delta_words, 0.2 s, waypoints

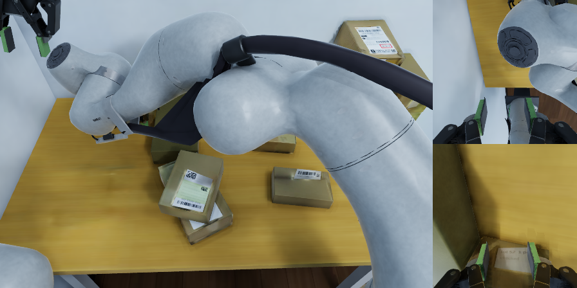R -239 685 653, 26 92 28, -96 28 -4, 56. L -340 311 494, -14 98 -11, 99 14 -2, 55. Camera 716, 1 76 65, 100 -1 0

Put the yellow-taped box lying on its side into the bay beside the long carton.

R right 4 up 9 near 14 cw 1 tipleft 1 close 1 L right 0 close 1
